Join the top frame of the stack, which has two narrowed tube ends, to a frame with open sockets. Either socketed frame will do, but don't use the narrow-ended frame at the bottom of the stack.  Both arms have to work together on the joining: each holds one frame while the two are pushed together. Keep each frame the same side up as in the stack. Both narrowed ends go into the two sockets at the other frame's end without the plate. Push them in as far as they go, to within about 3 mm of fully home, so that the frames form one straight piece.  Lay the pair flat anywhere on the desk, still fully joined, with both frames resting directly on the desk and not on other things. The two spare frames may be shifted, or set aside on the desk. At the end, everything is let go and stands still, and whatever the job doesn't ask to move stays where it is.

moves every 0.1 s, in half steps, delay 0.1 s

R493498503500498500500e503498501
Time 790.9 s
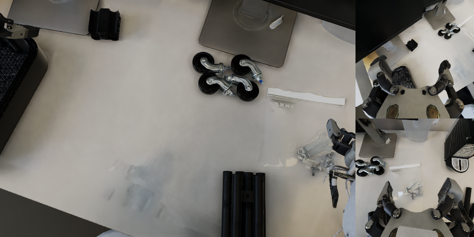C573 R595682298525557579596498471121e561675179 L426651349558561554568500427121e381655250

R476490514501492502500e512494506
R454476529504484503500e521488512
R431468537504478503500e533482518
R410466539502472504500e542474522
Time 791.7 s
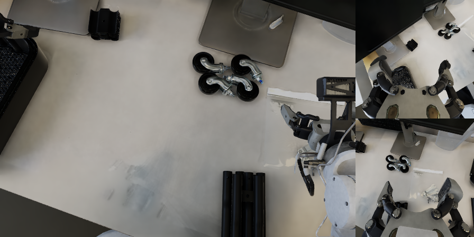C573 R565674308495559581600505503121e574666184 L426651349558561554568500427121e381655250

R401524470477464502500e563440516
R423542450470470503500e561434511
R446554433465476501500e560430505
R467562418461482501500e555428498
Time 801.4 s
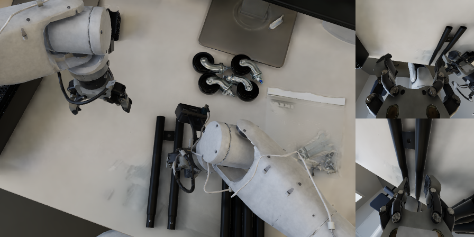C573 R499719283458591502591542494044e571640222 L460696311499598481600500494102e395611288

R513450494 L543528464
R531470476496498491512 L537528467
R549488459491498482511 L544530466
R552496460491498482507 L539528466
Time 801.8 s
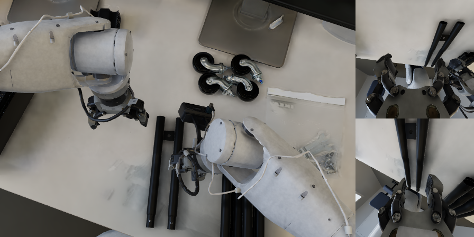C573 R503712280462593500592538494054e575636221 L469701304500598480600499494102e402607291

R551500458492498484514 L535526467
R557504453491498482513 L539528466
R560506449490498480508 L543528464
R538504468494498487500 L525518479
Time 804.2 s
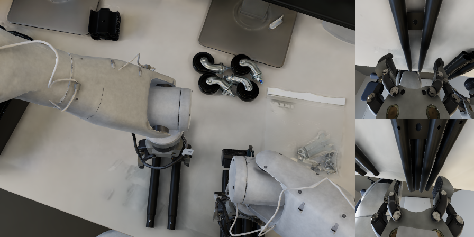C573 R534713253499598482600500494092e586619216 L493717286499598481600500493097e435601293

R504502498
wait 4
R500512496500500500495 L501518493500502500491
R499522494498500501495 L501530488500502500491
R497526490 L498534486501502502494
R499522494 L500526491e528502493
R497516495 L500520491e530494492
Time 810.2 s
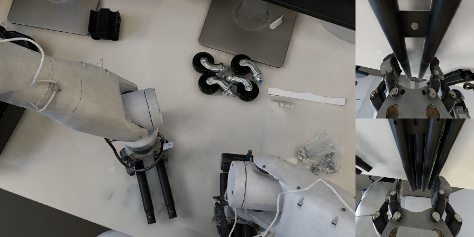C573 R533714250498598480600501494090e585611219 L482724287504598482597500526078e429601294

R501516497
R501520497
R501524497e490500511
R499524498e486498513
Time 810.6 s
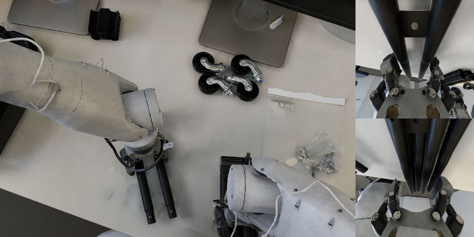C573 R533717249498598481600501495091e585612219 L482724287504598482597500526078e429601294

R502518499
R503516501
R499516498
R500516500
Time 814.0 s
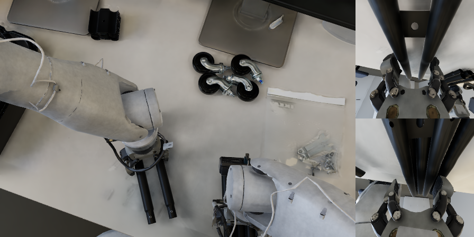C573 R533719250498598481600502496092e582608221 L482724287504598482597500526078e429601294

R525476510512498521493e541474456
R529482510514498524493e544480448
R525490506509500514495
R520494504508502512494
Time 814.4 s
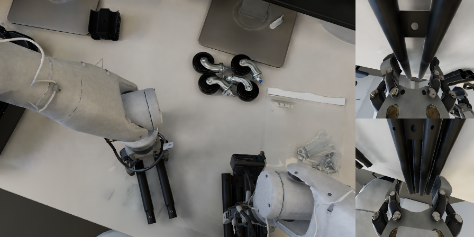C573 R537715252484598489599516498085e590605213 L482724287504598482597500526078e429601294

R516492506510500515495
R522492505509500514500
R512494503506500508500
R511494504504500509500
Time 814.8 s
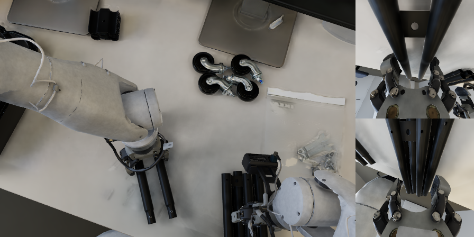C573 R541713253475597495597525499081e594605206 L482724287504598482597500526078e429601294

R511494504505500511500
R518494505504502509500
R512496503503500505500
R511498504504500505495
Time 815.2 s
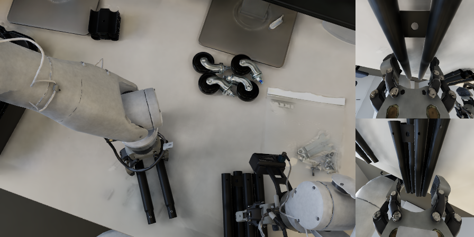C573 R543712253468595498595532501081e597605202 L482724287504598482597500526078e429601294

R508498503504500505495
R506498499
R502498499
hold
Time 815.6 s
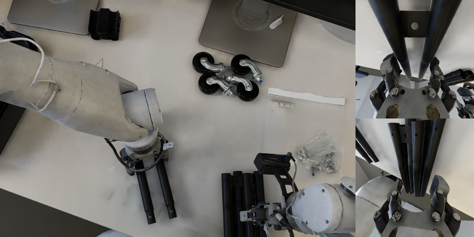C573 R544712254466594500594534501076e598605200 L482724287504598482597500526078e429601294

hold
hold
R499502498500500500460
R497506495500500500460
R494512492498500501470
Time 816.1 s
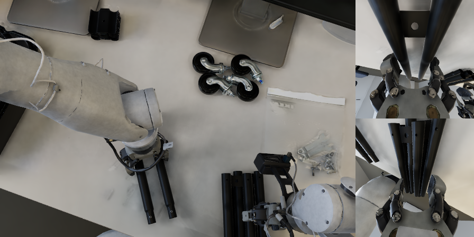C573 R544712254466594500594534501054e598605200 L482724287504598482597500526078e429601294

R492518488498500501488
R491522491
R490522494
R493518495
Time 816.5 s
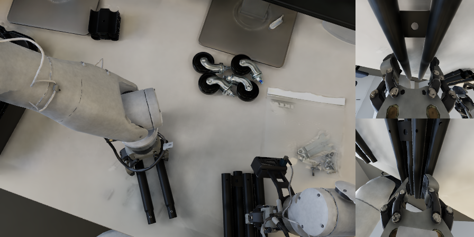C573 R542716252465594500594535501033e597607201 L482724287504598482597500526078e429601294

R495516498
R495516498
R495514498
R496512497
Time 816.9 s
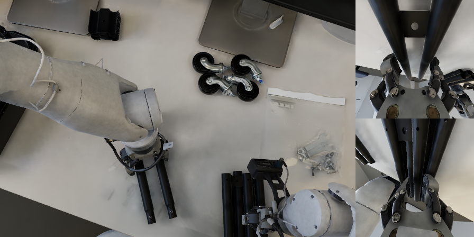C573 R541718252465594500594535501033e597609202 L482724287504598482597500526078e429601294

R497512499
R497510499
R497508499
R500504500500500500467
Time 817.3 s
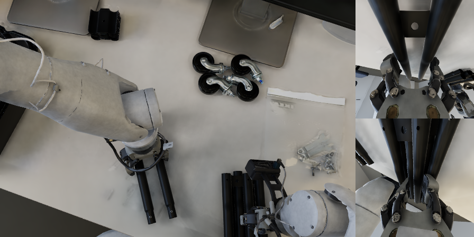C573 R540720252465594499594535501033e596610203 L482724287504598482597500526078e429601294

R500502500500500500467
R499502498500500500478
R499502498500502500479
R499502498500502500479
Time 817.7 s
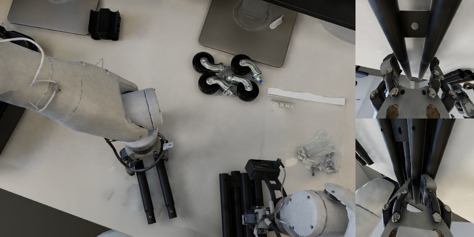C573 R540720252465594500594535501022e596610203 L482724287504598482597500526078e429601294

hold
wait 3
R501492497 L496500502500496500490
R501480497 L492500502500492500490
R497464504500502500490 L480500505500484500490
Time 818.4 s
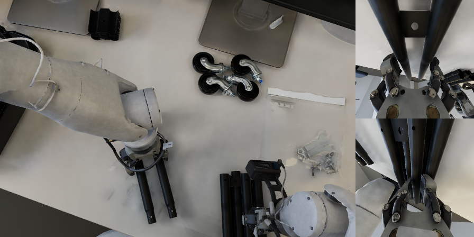C573 R541719251466594500594534500022e597609202 L482724287505598482596500528078e428601294

R494450512501506502490 L473500504500478500490
R487458524501516502490 L466500507498474501490
R482474531503526501490 L465500506497472499490
R474486534504530503490 L464500508500472500490
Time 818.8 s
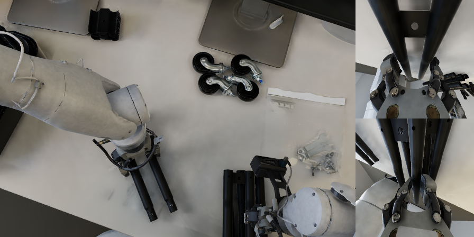C573 R540713253466594502594534491022e598607201 L476724288508598483590500544078e422601294

R471492532502532504490 L464500504500472500490
R472494534501534502490 L464500504500472500490
R472492534504534503490 L462500505498472501490
R470492534504534503490 L465500506498472501490
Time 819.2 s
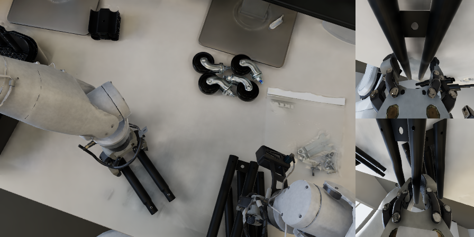C573 R536713259468594511588534467022e597611201 L469724289512598485579500561078e413600293

R470492534502536504490 L465500506500472500490
R468492535502534504490 L465500506500472500490
R468492535502534504490 L464500504498472501490
R468494535504534503490 L465500506500472500490
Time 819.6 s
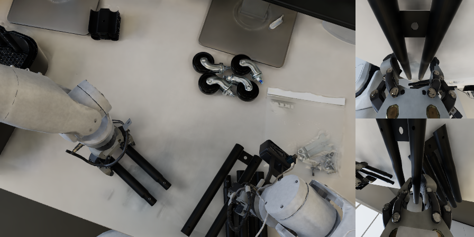C573 R532713266473594520576534445022e597617202 L463724291514598487565500576078e404600292

R468492535504534503490 L465500506500472500490e450508484
R467492533502534504490e482512527 L464500504498472501490e449510482
R469492537504534503490e481502534 L468500502499470498490
R477492540504534498490 L469500504499472498490
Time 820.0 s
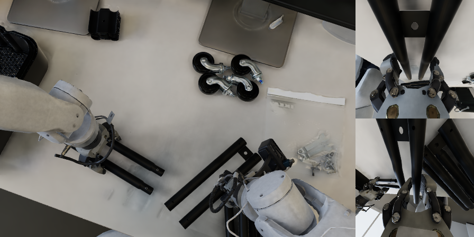C573 R527713272478594527558534427022e594623205 L456724293517598491547500588078e395601288

R474492539503534501490 L465502501498472501490
R469492537504534503490 L465502506500472500490
R472492538504536503490e471504536 L466500503500472500490
R472492538504536503490e470502539 L464500504500472500490
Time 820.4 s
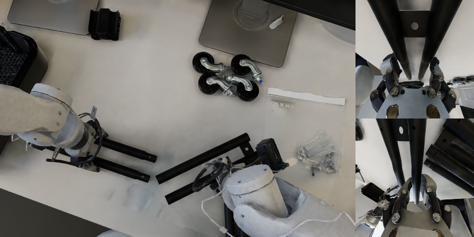C573 R522713278487594532537535414022e589627211 L449724294519598494528500596078e388601285

R476490538504534498490 L466500503500472500490
R476490538504534500490 L465500506498472501490
R472492538503534501490 L469500504498474501490
R476502534503530501490 L478506504500482500490
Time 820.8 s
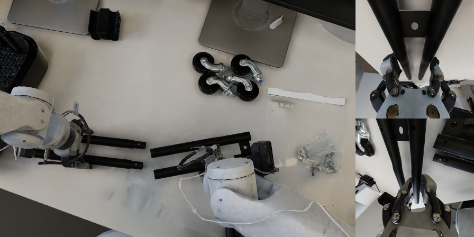C573 R518713284496594535514535407022e582629217 L442724295519598498508501600078e381602280

R479508530503524501490 L487510500500490500490e486510489
R486524518501516502490 L492510497e493510495
R491530513503508501490 L496506500
R495524507 L499504503
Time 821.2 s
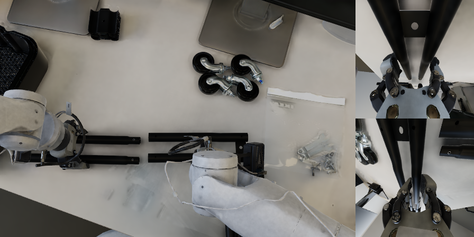C573 R516717288502593536500536407022e576634221 L440725295519598499501501600078e379603279

R496518506 L504502503
R497514508 L507502501
R499514507 L507500501
R496510506 L504500500
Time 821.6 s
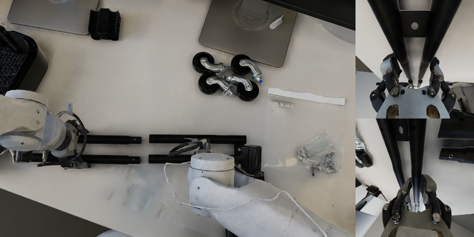C573 R515722288502593536499536407022e575636221 L441726295519598499501501600078e379603279

R496502506
R496502506
R497504508
R497502508
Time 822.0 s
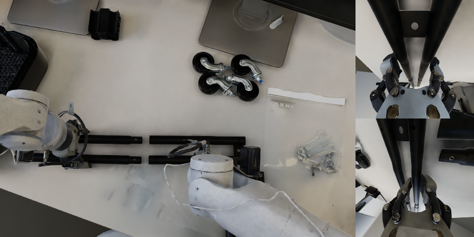C573 R515724288502593535499536407022e574637221 L441726295519598499501501600078e380603279

R493496508
R486494509
R488494508
R495492507
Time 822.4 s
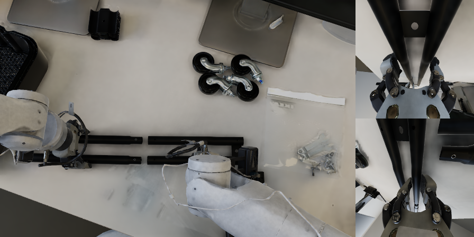C573 R514725288502593535499535407022e573638222 L441726295519598499501501600078e380603279

R499492507
R499492507
R499492507
R499492507
R499494507
R500496504
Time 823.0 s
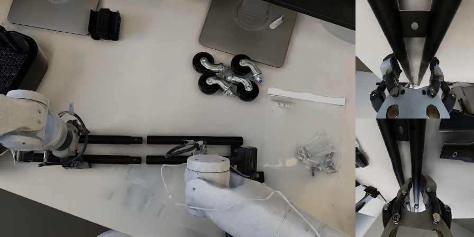C573 R514725289502593536499536407022e573638222 L441726295519598499501501600078e380603279

R500496504
hold
hold
hold
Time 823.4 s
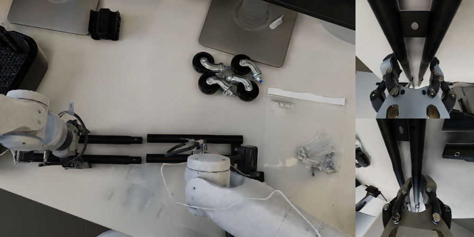C573 R514724289502593536499536407022e573638222 L441726295519598499501501600078e380603279

hold
R496502497 L503504501499500498490
R493504495501502497490 L505508502497498499490
R490504494 L507508501
R487504491 L509506500497500499490
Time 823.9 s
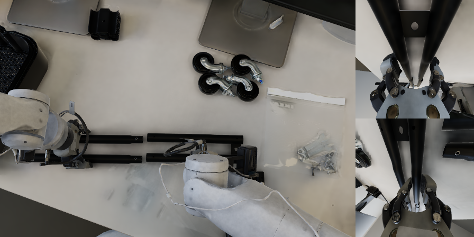C573 R513724289503593537498537407022e572638222 L442727295520598498500502600078e381604280

R488504494 L509502500
R488504497 L511500499
R488504497 L513500498
R488502497498502501490 L513500498500498500490
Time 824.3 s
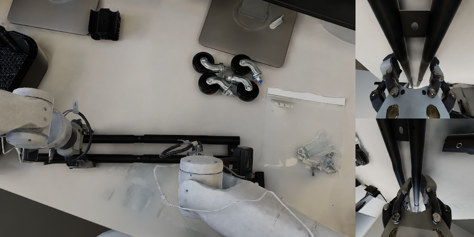C573 R511724289504593537499537407022e571639223 L444727296520598498500502600078e382604281

R489502496 L508500498
R493502499 L506500499
R489502496 L508500498
R487502495 L511498499501500497490
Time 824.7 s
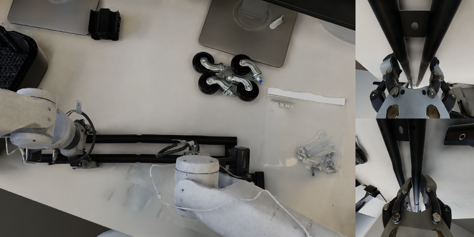C573 R510724289504593537498537407022e570639224 L445727296520598498499502600078e384604282

R485502496500500504490 L511498499
R480502494 L513496498500502496490
R477502493500496504490 L517496498
R475500494500494504490 L519494498
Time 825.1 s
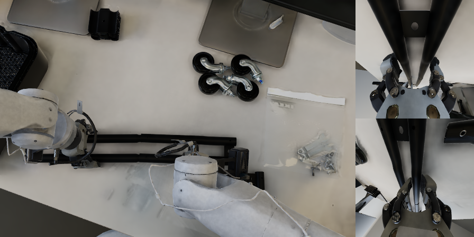C573 R509725289504593537497537407022e569639224 L446727296520598498499502600078e384605282

R472498493498494505490 L521494499500504496490e497506499
R500500500500500500490 L500500500500500500490
L500500500
hold
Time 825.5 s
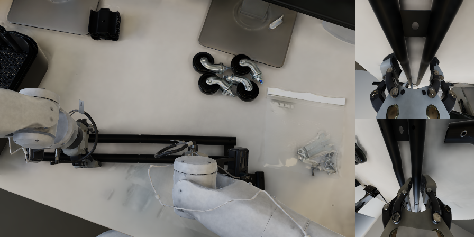C573 R509725289504593537498537407022e569639224 L446727296520598498499502600078e384605282

hold
hold
R488500497499496503490 L508498498499502498490
R480498494 L517494498501504497490
R476498496500496504490 L520494499
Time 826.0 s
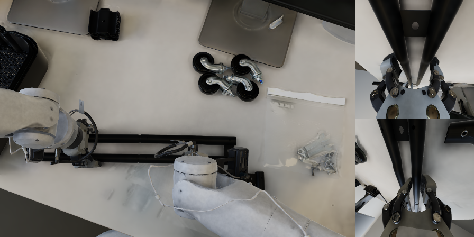C573 R509725289504593537498537407022e569639224 L446727296520598498499502600078e384605282

R473498495500494504490 L521494499500504496490
R487502495499496503490 L510496497498504496490
R499506498498498501490 L498500496499502498490
R497502499499500503520 L498500496499500498521
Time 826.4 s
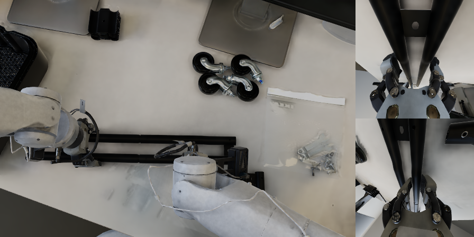C573 R509725289504593537499537407022e569639224 L446727296519598498500502600078e384605282

R496498497498500501520 L501498497500500500521
R506484495500500500516 L501484497500502500518
R517476490 L501470497
R532452484 L499444498
